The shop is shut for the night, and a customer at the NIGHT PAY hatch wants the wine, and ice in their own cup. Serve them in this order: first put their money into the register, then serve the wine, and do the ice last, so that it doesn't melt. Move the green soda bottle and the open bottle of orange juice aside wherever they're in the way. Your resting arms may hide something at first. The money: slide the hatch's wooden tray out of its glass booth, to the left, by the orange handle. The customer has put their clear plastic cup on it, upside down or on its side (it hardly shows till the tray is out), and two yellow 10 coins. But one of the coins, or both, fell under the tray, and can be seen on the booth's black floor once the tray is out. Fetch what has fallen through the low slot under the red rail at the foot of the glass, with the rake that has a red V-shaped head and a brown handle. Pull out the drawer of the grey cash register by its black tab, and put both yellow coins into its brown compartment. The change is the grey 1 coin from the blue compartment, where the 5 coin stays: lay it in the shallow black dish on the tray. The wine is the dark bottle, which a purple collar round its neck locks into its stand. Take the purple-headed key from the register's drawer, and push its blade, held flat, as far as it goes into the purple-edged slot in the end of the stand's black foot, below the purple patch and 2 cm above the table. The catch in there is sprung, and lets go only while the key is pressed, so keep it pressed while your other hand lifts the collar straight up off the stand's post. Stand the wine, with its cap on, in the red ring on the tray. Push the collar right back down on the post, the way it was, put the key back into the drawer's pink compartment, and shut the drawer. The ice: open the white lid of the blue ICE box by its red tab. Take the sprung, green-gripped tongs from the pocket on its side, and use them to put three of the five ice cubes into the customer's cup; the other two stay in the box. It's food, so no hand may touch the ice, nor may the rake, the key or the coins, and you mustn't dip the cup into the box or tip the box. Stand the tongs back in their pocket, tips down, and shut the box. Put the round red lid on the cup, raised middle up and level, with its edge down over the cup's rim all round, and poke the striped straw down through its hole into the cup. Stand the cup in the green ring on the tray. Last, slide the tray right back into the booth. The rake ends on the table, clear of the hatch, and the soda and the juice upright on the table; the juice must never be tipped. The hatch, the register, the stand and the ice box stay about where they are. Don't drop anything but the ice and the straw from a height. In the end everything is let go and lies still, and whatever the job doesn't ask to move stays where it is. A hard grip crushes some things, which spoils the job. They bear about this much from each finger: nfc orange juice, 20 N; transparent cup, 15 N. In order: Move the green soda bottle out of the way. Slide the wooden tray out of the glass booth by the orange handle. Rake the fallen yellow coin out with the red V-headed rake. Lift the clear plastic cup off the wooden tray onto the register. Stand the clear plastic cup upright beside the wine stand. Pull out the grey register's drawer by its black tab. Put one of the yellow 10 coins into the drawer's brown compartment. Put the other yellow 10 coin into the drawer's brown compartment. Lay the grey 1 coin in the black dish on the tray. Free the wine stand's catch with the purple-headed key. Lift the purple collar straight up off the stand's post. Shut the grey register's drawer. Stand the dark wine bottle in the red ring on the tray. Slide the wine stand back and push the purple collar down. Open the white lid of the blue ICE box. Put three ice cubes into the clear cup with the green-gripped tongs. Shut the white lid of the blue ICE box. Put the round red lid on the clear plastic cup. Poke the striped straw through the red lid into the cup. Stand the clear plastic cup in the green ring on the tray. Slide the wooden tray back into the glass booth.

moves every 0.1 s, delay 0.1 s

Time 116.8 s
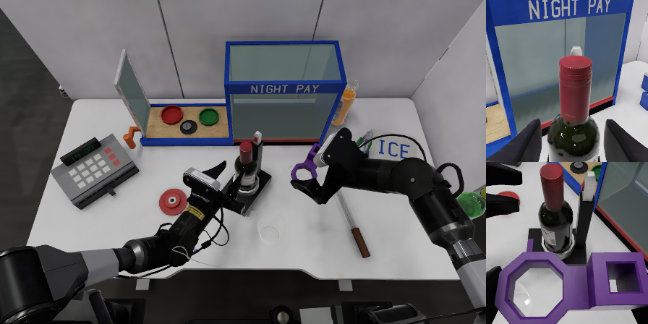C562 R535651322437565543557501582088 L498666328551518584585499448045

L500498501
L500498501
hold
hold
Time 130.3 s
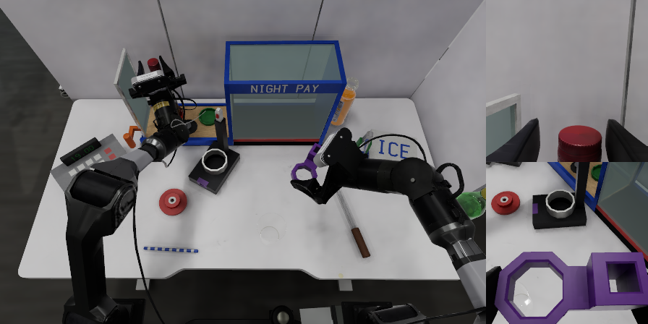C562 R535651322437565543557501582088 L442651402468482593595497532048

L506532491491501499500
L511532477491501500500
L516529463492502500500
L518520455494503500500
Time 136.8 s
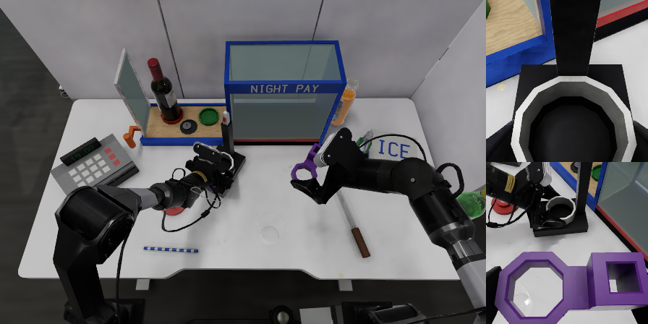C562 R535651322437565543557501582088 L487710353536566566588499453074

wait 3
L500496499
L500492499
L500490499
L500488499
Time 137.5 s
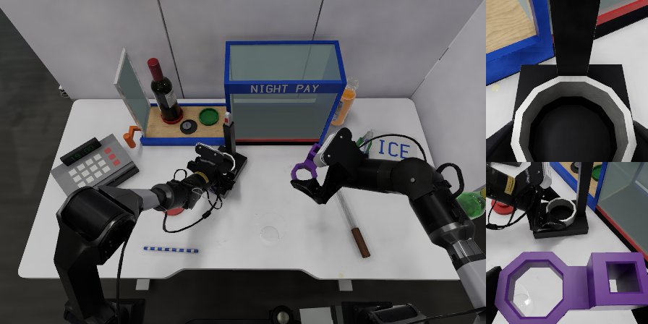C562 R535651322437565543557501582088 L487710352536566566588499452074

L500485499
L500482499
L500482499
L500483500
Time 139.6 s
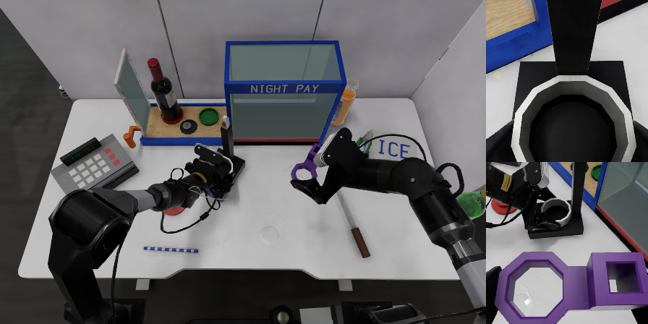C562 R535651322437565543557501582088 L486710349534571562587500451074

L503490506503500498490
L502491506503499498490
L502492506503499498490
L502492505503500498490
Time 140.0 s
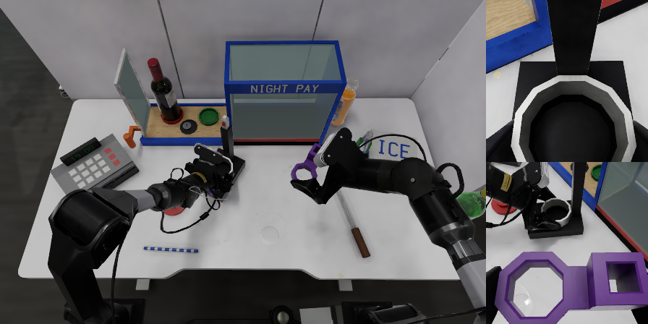C562 R535651322437565543557501582088 L486710349535571562587500451074

L502492505503500498490
L502493505503499499490
L502493504
L502494504503501500490
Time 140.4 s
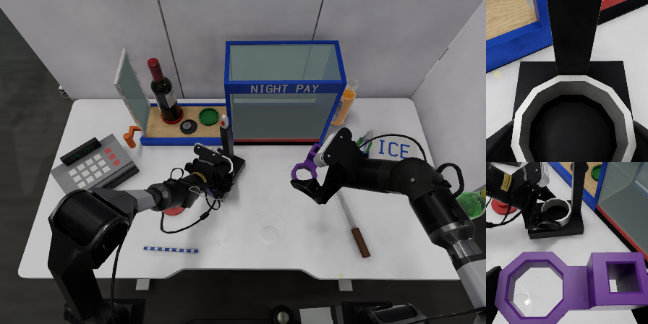C562 R535651322437565543557501582088 L486709350535571562588499452074

L502494504503501500490
L502494504
L502494504
L502494504
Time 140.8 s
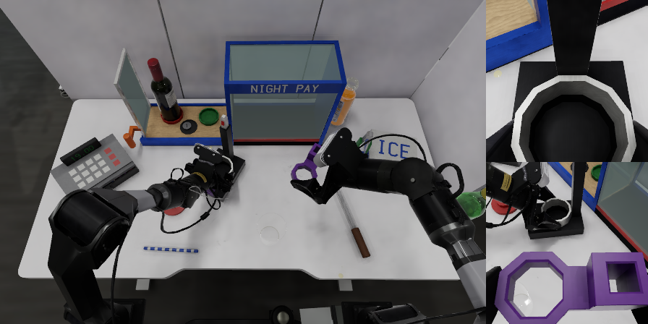C562 R535651322437565543557501582088 L486709350534571562588499453074

L502494504503501500490
L502494504
L502495504
L501495503
L502495504
L501495504
L502495504
L502495504
L502495503
L508495499502502500490
L514495494502503500490
L520494490503504500490
L523494488503505500490
L524494487503505500490
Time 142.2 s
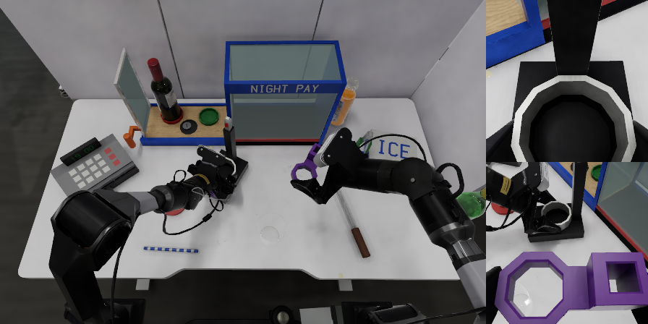C562 R535651322437565543557501582088 L489709347535571561587499451074

L522494487503505499490
L520494488503504499490
L519494489502503499490
L520494489502503500490
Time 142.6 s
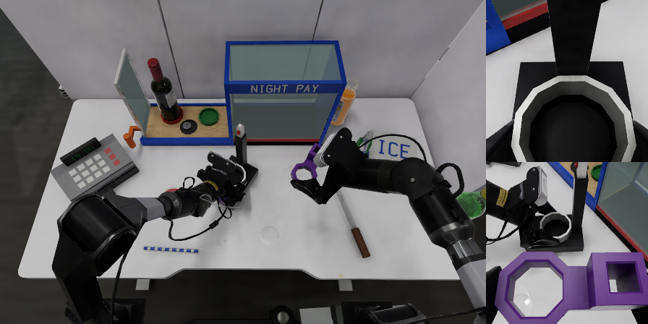C562 R535651322437565543557501582088 L496709342539570560585499447074

L520494489503503500490
L520496490503504500490
L519498491503504500490
L514501495502503500490
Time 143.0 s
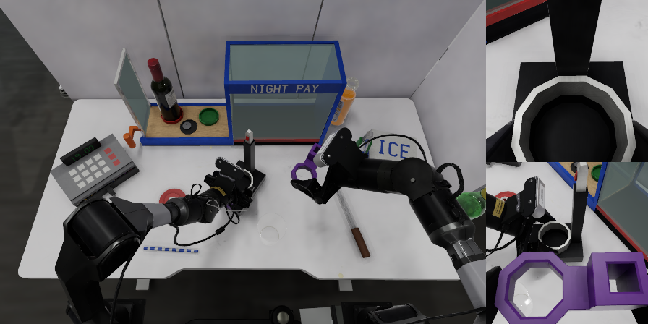C562 R535651322437565543557501582088 L501709338540570559583499445074

L508505499
L504508501
L502512501
L502512500
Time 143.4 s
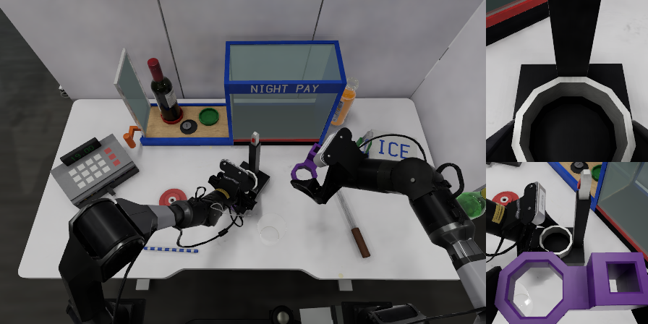C562 R535651322437565543557501582088 L504709338542568560583500444074

L501511498
L500512496
L499512495
L499512495497501501490
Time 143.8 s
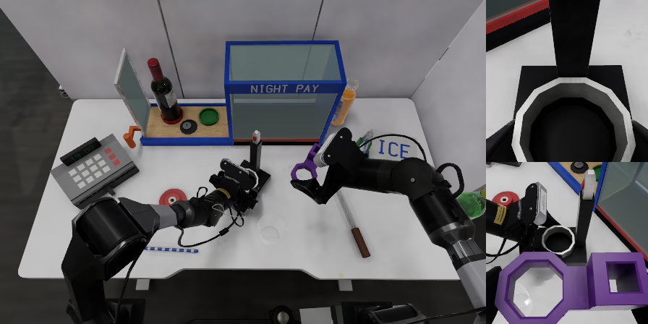C562 R535651322437565543557501582088 L504709339542566562583500444074

L499512495497501501490
L499511495497501501490
L498511495497500501490
L497510495497500501490
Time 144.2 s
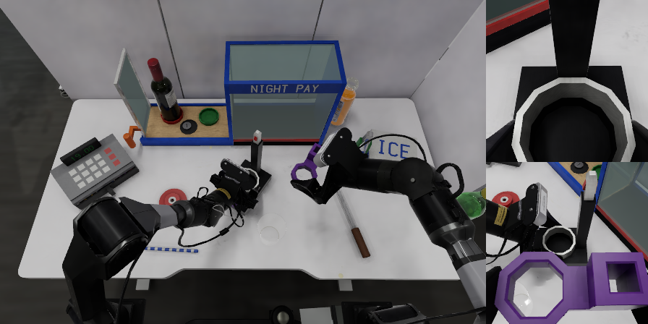C562 R535651322437565543557501582088 L505709339543565562582500443074

L497510495497500502490
L497510495497500502490
L497509495497500502490
L497509496497500502490
L497508496497500502490
L497508496497500502490
L498507496
L498507496
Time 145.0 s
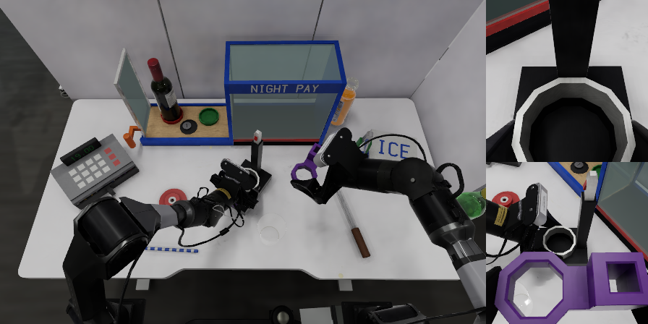C562 R535651322437565543557501582088 L505709339543565562582500443074

L498507496
L498507496
L498506497
L498506497
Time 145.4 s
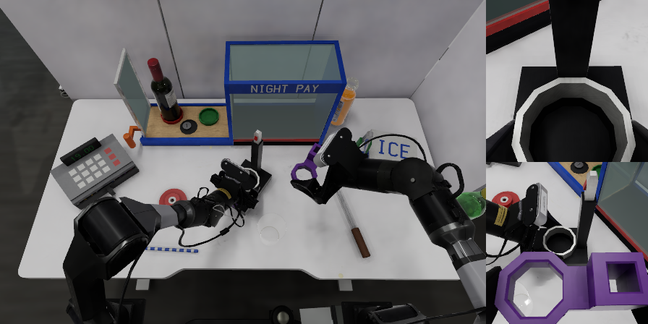C562 R535651322437565543557501582088 L505709339543565562582500443074

L498506497
L498505497
L498505497
L498505497
L498505497
L498505497
L499504497
L499504497
L499504498
L499504498
L499504498
L499503498
L499503498
L499503498
L499503498
L499503498
L499503498
L499503498
L499503498
R489500507 L499502499499500500526
R478500515 L499502499500500500526
R463501527 L498506497499500501517
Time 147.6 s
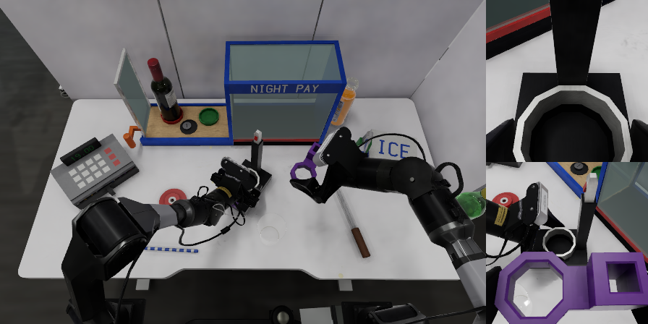C562 R534650323436564543557501582088 L506706341544563564583498444089

R453503536 L494518492496502505500
R453505536 L488513482495502505500
R456506533 L482503474496502505500
R465507526 L476490469496501504500
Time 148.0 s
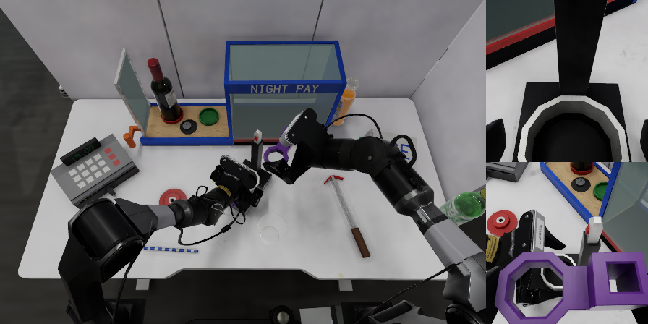C562 R519651334436564542556502583088 L505705340544563564583498444099

R471508522 L475479468497500502500
R483506514 L457483475491497501500
R491504507 L440490482486494501500
R497502503 L426496488482490502500
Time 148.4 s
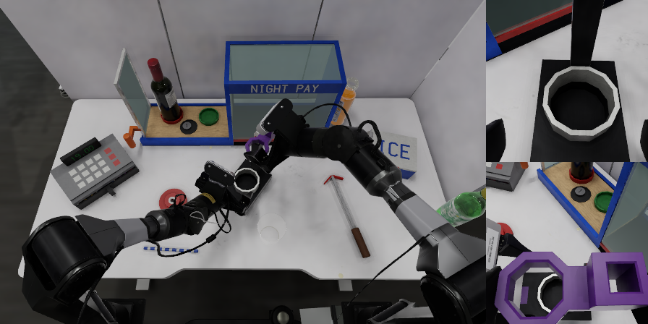C562 R511653340437565542557502582088 L494697332543566562584496446099

R498501502 L421499490482488503500
R498501502 L421500490482486503500
R498501502 L421500489482485502500
R498501501 L422499489481484504500
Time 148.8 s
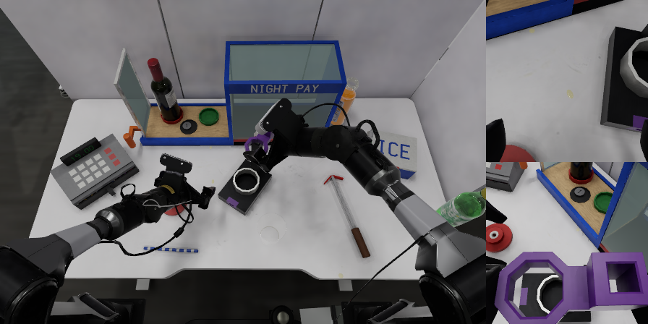C562 R511653340437565542557502582088 L468694331532577556592490462099

L423499488481482505500
L425498490481481508500
L426496492482481510500
L439497492485484510500
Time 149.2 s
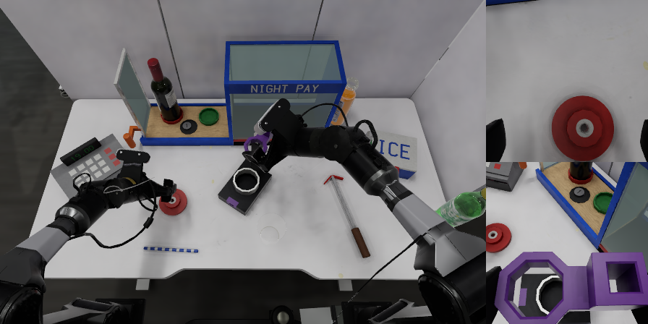C562 R510653340437565543557501582088 L442692330516588545598491484099

L451498492487486509500
L472501493491492506500
L487503495494496503500
L496505496495499501500
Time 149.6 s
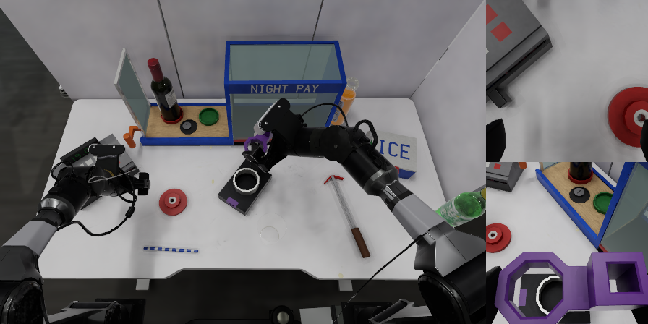C562 R510653341437565543557501582088 L427690329501593538600499499099

L499505497496500500500
L499505497497500500500
L499505497
L499504497
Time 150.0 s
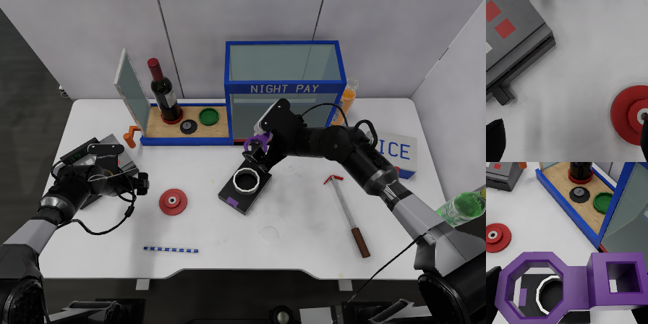C562 R510653340437565543557501582088 L426690329501593536600499500099

L500503497
L500502498
hold
hold
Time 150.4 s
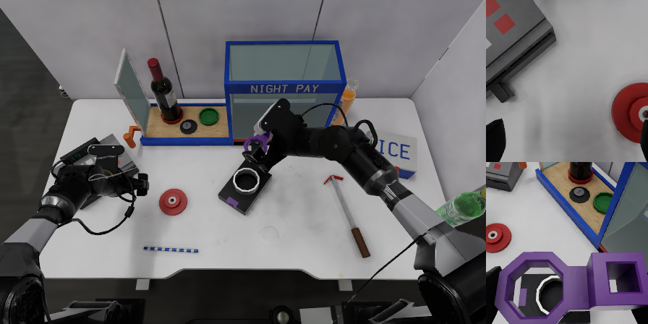C562 R510653341437565543557501582088 L426691328501594535600499500099

R495501504
R490502508
R486503510
R485503511
R490502507
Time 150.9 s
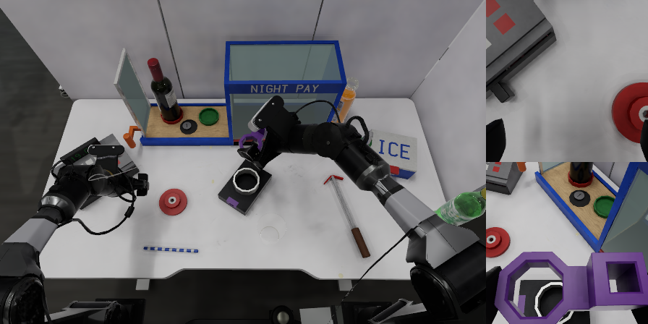C562 R507654343437565543557501582088 L426691328501594535600499500099

R496501503
hold
hold
R500504500
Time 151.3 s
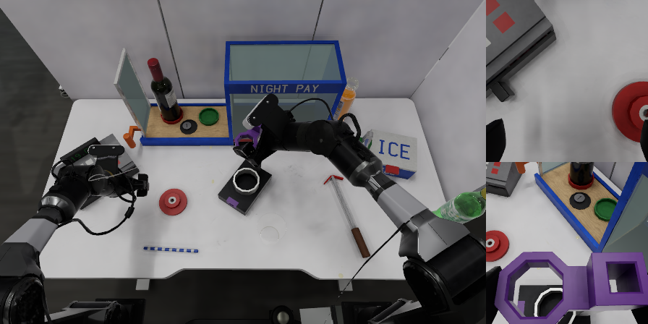C562 R505655344437565543557501582088 L426691328501594534600500500099

R500508500
R500512500
R500517499
R500520498
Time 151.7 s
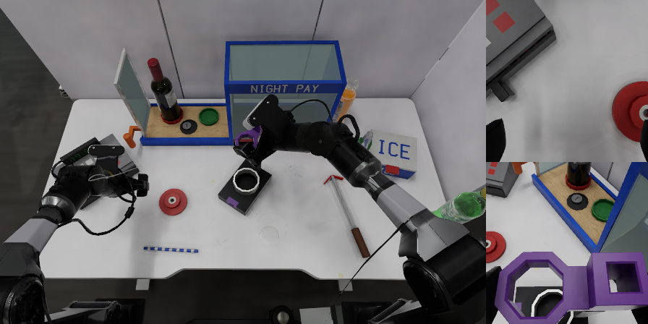C562 R505656345438565544557500582088 L426691328501594534600500500099

R500522498
R500523498
R500526499
R501530499
